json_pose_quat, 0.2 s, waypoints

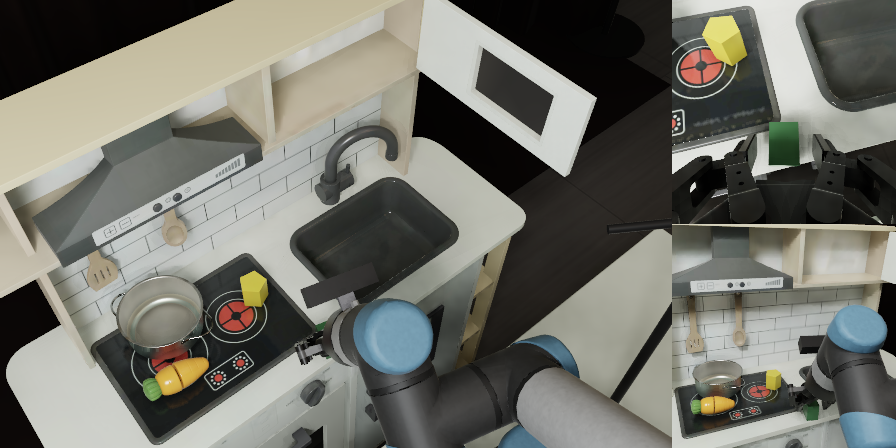R 323 58 36, 53 -12 -84, -23 -97 0, 50. Camera -91 380 914, 50 -40 -77, -62 -78 0
{"arm": {"position": [0.323, 0.058, 0.036], "rotation": [0.032, 0.952, -0.111, 0.283], "gripper": 0.050}}

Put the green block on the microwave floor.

{"arm": {"position": [0.324, 0.057, 0.030], "rotation": [0.033, 0.952, -0.111, 0.283]}}
